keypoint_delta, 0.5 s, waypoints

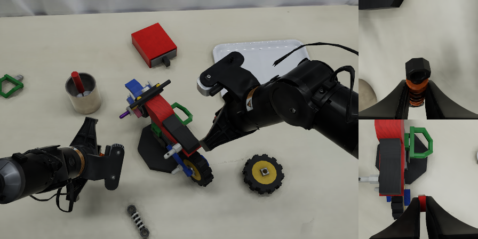R 95 529 281, -28 91 29, 74 1 68, 6. L -158 687 276, 11 88 47, -22 48 -85, 18. Camera 737, 3 88 47, 100 -4 0

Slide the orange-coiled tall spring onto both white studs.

R500500500505500504495500496 L518495472603460510576481481
